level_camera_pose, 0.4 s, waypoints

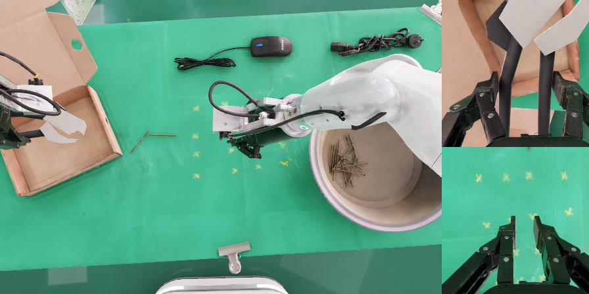R 27 842 161, -41 91 4, 2 -3 100, 22. L -395 776 171, -4 100 2, 14 2 -99, 64. Camera 953, 0 99 16, 100 0 0
R507710290459591504502497600022 L401694293496600502514502401064

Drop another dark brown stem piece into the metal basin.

R469728295456589506509498600022 L401694293496600502514502401023
